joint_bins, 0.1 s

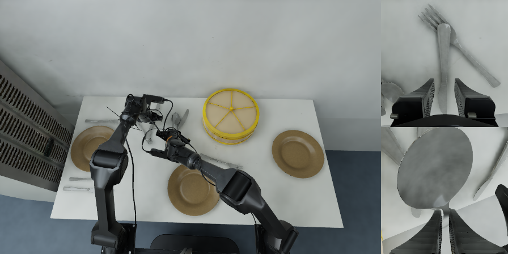R joints 54 133 -103 -43 36 -83, 422 105 76, 66 17 -73, 14 93 34, 5. L joints -7 130 -106 -2 60 2, 491 214 55, 18 -3 -98, 18 98 0, 30. Camera 12 -1 990, 43 2 -90, 1 -100 -2

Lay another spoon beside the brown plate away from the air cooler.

126 122 131 129 132 129 0 128 128 128 128 128 128 79
